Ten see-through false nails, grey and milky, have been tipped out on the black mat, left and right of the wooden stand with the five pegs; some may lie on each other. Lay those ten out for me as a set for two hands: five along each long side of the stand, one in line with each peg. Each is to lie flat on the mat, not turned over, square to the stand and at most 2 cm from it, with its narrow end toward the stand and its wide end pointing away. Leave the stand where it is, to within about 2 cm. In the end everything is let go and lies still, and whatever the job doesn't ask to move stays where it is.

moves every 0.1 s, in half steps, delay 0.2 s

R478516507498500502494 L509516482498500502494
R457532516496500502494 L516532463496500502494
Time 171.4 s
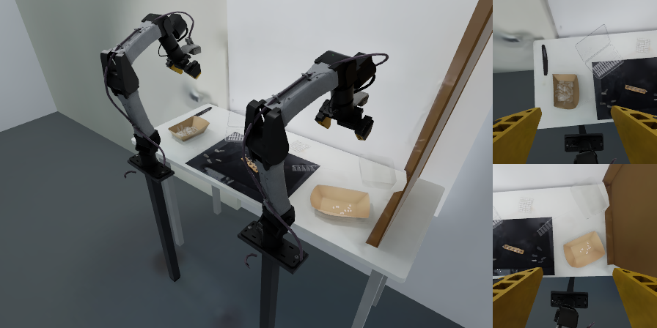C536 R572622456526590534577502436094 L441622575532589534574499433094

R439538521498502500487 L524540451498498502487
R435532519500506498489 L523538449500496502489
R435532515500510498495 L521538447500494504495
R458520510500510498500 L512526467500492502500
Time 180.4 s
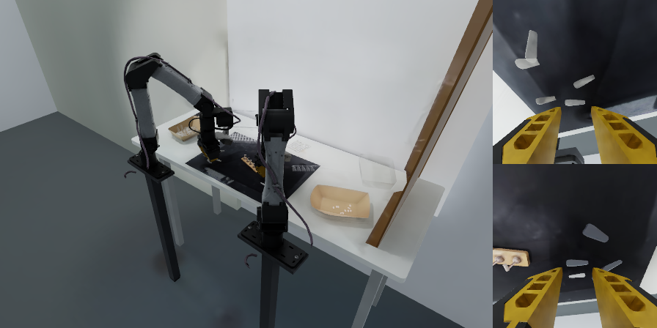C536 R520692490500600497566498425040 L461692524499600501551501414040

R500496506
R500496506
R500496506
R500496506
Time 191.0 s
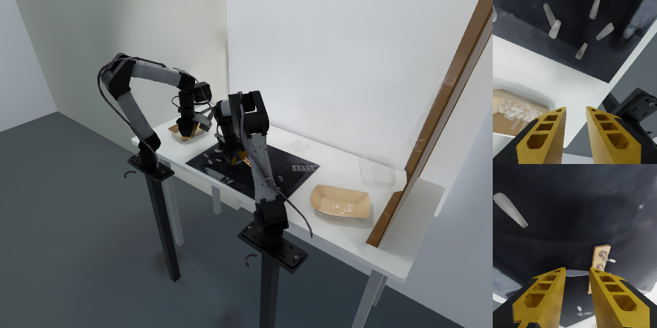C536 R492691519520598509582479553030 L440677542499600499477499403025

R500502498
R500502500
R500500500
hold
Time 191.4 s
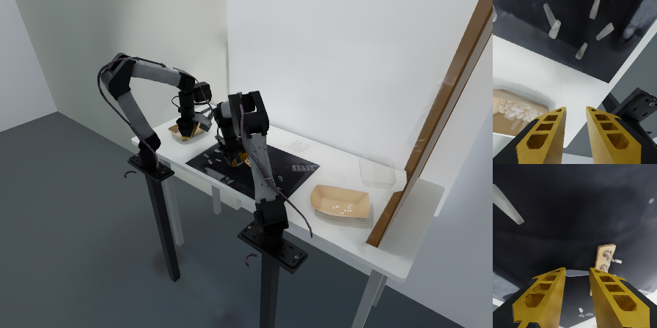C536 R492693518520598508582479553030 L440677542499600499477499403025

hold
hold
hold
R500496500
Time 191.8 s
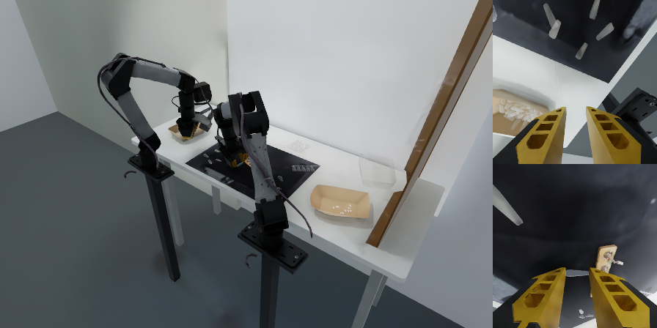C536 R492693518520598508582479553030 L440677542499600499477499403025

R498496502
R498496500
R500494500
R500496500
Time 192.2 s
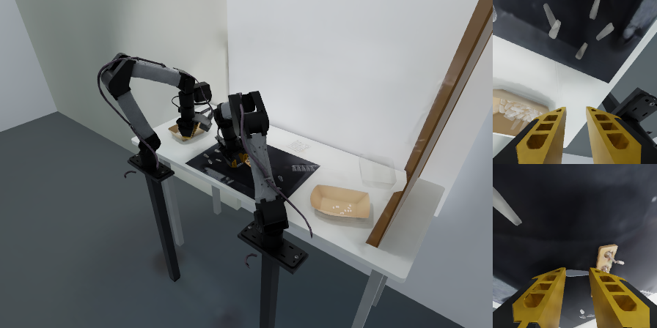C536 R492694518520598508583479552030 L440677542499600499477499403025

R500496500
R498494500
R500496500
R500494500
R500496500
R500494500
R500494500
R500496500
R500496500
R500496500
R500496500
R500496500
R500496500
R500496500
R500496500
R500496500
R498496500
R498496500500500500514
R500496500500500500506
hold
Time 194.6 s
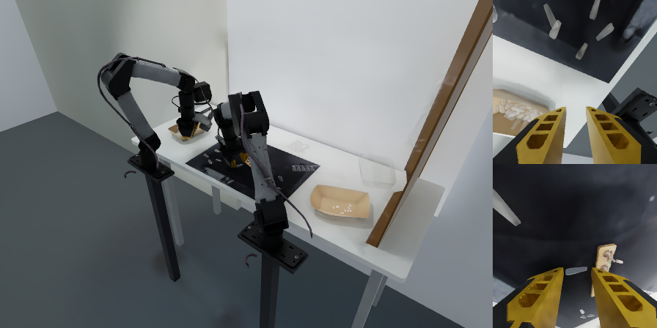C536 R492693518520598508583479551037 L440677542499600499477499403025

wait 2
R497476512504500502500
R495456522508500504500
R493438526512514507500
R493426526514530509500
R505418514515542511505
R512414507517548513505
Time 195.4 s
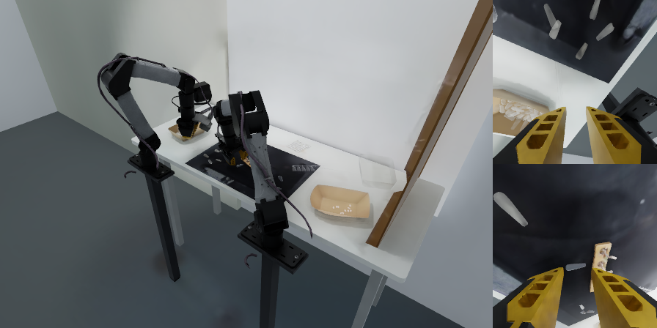C536 R492690518519598507585480549037 L440677542499600499477499403025

R524426499517552515500
R532440498517554515500
R538464490513554513500 L517502483500514500500
R543488476507554512500 L536504466500530500500
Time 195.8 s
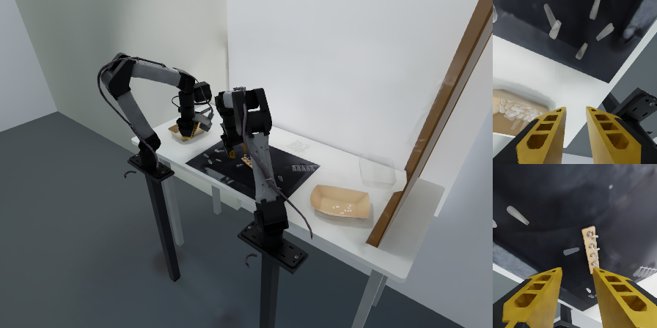C536 R494681517516598507594482529041 L440677542499600499477499403025

R545502470502554510500 L548510454500542500500
R545502472504554510500 L550516453498544502500
R547496474506552510500 L550518455498546500500
R549494474508552510500 L550518457500548500500
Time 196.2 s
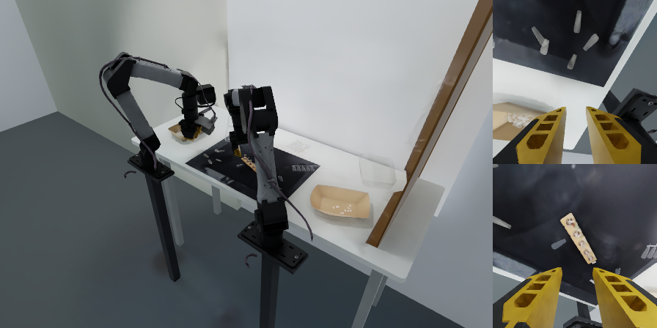C536 R501680512513599504599487502041 L445677537499600500462500408025

R551494473506552510500 L548520458500550500500
R551496471504554510500 L546522458498550502500
R549496474506554510500 L542522462498550502500
R549494476506552508500 L542522464500552502500
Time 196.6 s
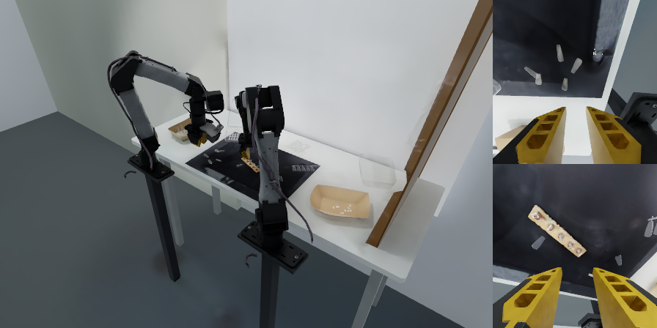C536 R509680507510599502597490476041 L453679530499600500440500420025

R549490476506552508500 L536524468500552500500
R549490478506552508500 L531526470500554500500
R547490478506552508500 L517536483498554502500
R545492478504552508500 L510548492498556502500
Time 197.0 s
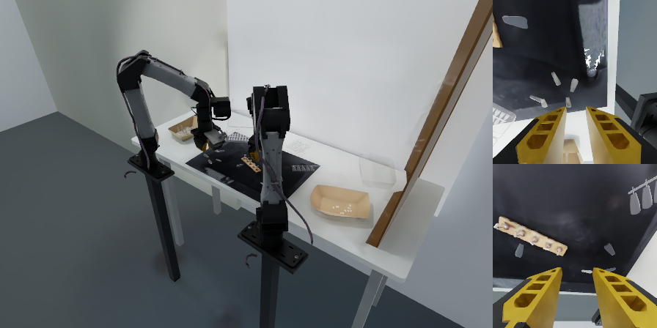C536 R517681502507600500587494451041 L460682524500600500422500437025

R543492480504552506500 L500548496498540504500
R543494480504552506500 L486546493498526508500
R539500480504552506500 L480538493498516510500
R537504480502552506500 L482532493498510508500
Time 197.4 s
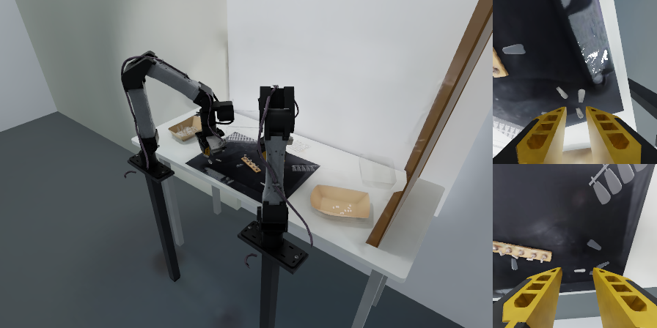C536 R525680497504600499571497429041 L464686524502600501410502456025

R531518484502550504500 L482528493498508508500
R527528489502546504500 L484524493498506508500
R520526491502538502500 L484522493498506508500
R512526493500532502500 L484522493498504508500
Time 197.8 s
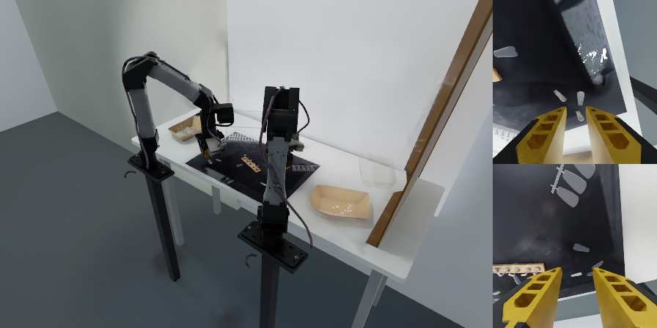C536 R530683494501600498550498414041 L464687524502600501409502459025

R506526498500528502500 L484522495498504508500
R504528498498526502500 L484522495498504508500
R506528496496522502500 L484522495498504508500
R506530496496520502500 L484522495498504508500
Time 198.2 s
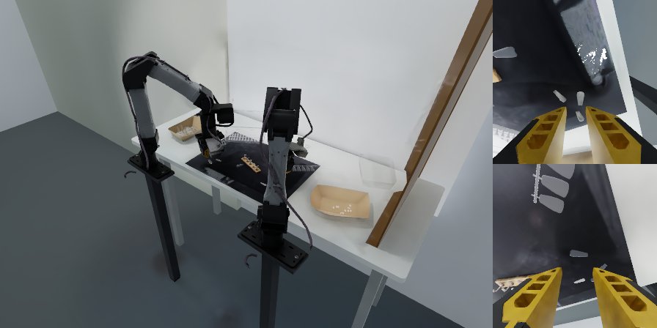C536 R531686493499600500536500407041 L464688523502600501409502459025

R504532494496516502500 L484522495498504508500
R504534494494512500500 L488518495498504506500
R504534492494508500500 L494510496
R504530494494504500500 L498504496
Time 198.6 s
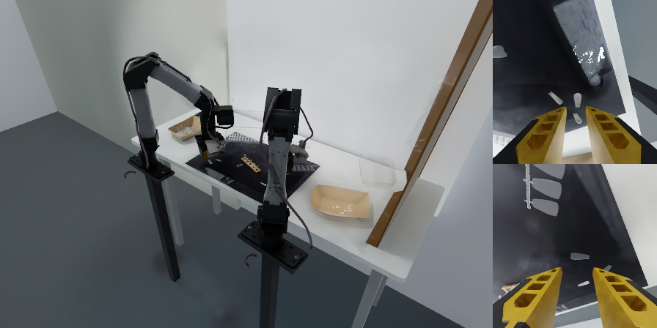C536 R531688494499600501528501404041 L462689523499600500409499459025

R504526492494502500500 L498502496
R506520496494502500500 L498502496
R506520496494502500500 L498502498
R506518496 L498504498
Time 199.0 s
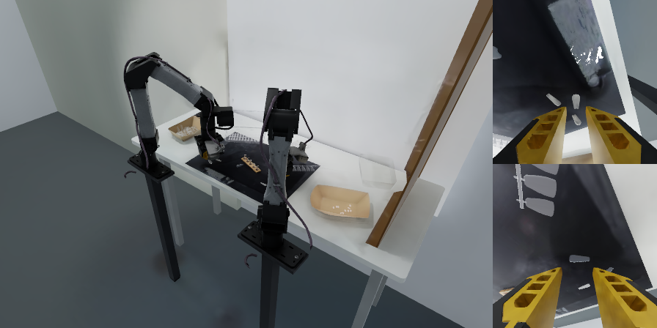C536 R531689493498600501526501404041 L462690523499600500408499460025

R506516496 L498502498
R506516496 L498502498
R506516496
R506516496 L498502498
R506516496 L498502498
R506516496 L498502498
R504514498
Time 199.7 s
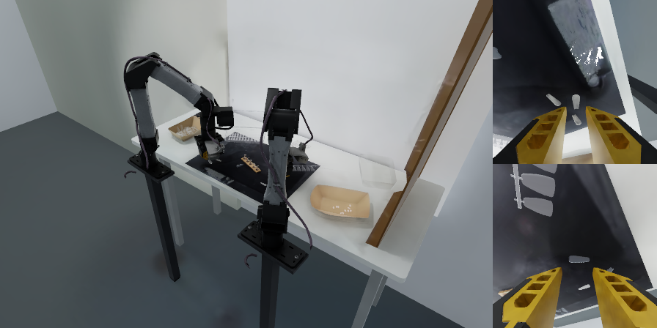C536 R531690493498600500526501403041 L462690523498600500408499460025

R502508500
hold
hold
hold
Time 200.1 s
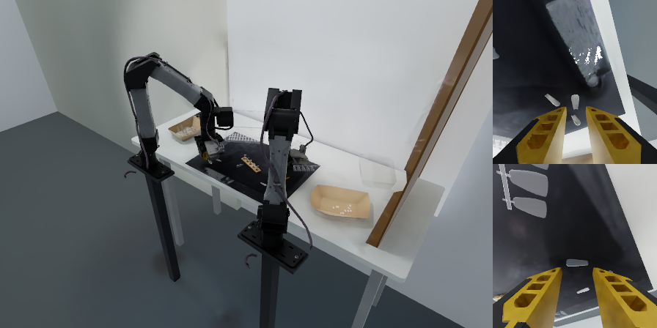C536 R532692493498600498526499403041 L461690523498600500408498460025

L500500498512500505500
L500500500527500511500
L502498504539498516500
L509492514549494514500
L517486517553492511500
L517484521555490509500
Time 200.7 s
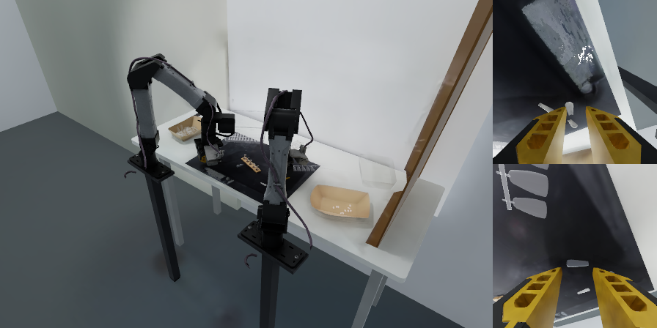C536 R532692493498600498525499403041 L460692520491599510407495465025

L517490523550490506500
L517494521546492504500
L517496521542492502500
L517492517532494498500
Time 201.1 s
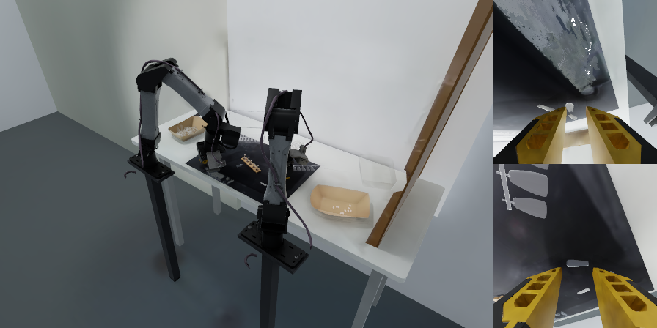C536 R532692493498600498525499403041 L460693520481593531407493463025

L517488517522494495500
L517484513514496493500
L517486511510498494500
L512486509508498496500
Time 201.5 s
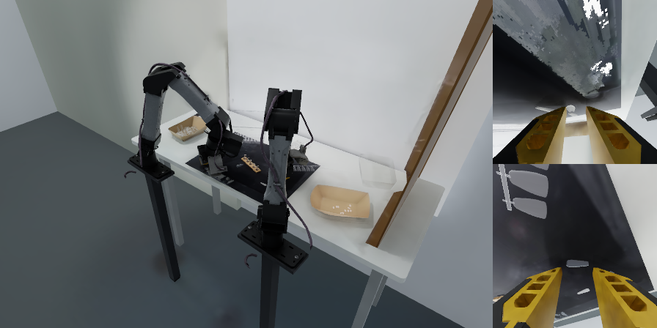C536 R532692493498600498525499403041 L461694521478588542408495461025

L512486509508498496500
L512486509508498496500
L512486509508498496500
L512488509508498496500
L512488507508498496500
L510490507506498496500
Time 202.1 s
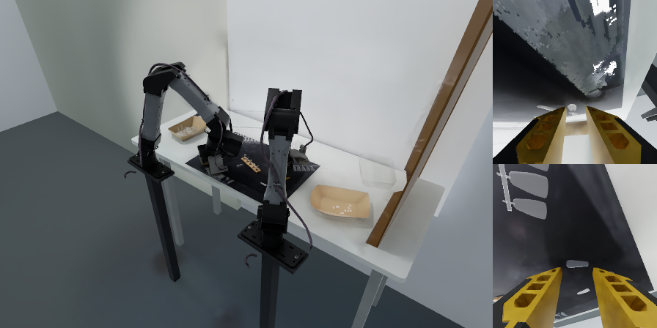C536 R532692493498600498525499403041 L461693522478588543408496461025

L508492506506500498500
L508492506
L508492506
L508492504
L508492504
L508492504
L506492504
L506492504
L506496504
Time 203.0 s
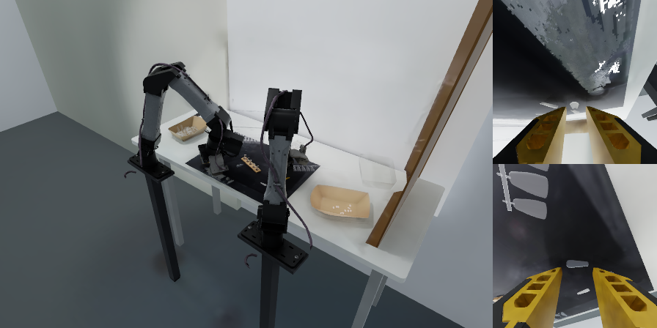C536 R532692493498600498525499403041 L462693522479587544408498461025

L506496504
L506496504
L506496504
L506496502
L506496502
L502496502
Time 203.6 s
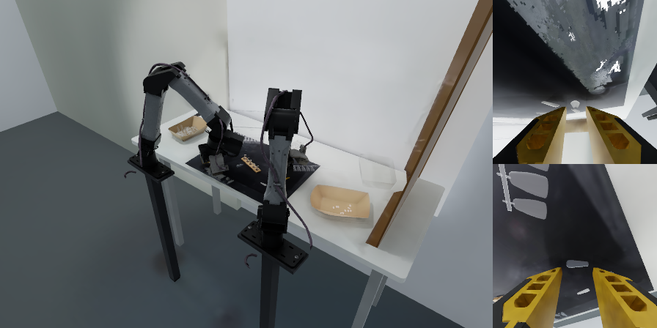C536 R532692493498600498525499403041 L462692522479587545408498461025

L502496502
L502496502
L502500502
L502504502
L500510502
L500516502
L498514502
L494514502
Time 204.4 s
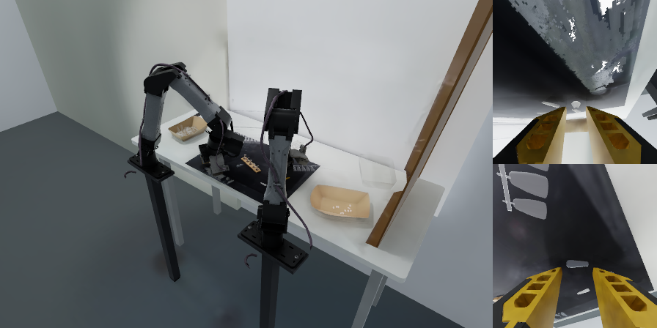C536 R532692493498600498525499403041 L462693522479587545408498461025

L488514503500498502500
L488512503
L488510503
L490508502
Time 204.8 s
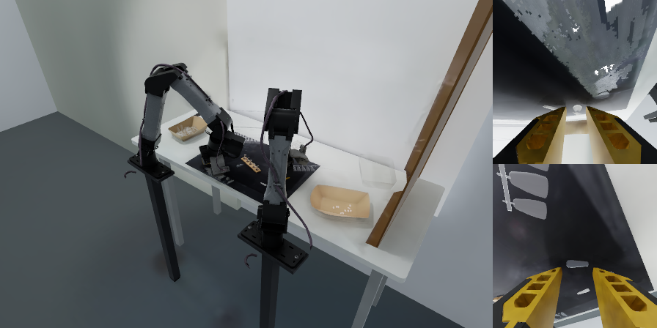C536 R532692493498600498525499403041 L462694522479587545408498461025

L490508502
L490508502
L490508502
L494506502
L494504502
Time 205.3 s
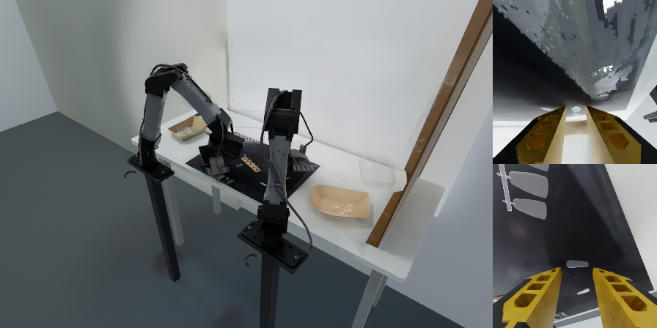C536 R532692493498600498525499403041 L462694522479587545408498461025

L494504500
L494504500500500502484
L494504500500500502484
L494504500500500502492
L494504498
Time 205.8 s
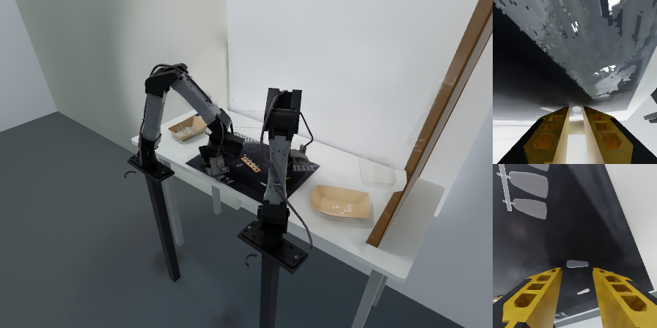C536 R532692493498600498525499403041 L462694523479586546408499460013

L494504498
L494504498
L508480500500500496500
L520454501500500490500
L524436501500500490500
L528420499499500486500
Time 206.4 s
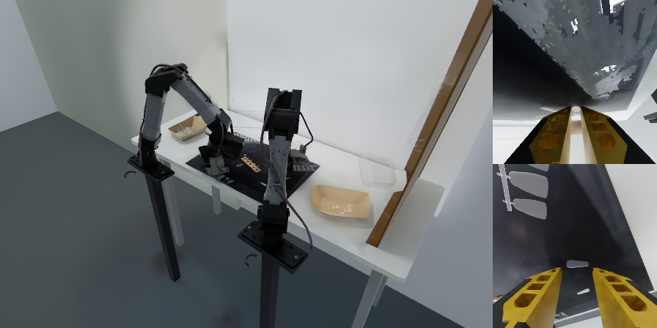C536 R532692493498600498525499403041 L462694523479586546408498460010

L520434497491494478500
L506454496485486471500
L505462490478482465500
L505466488474478461500
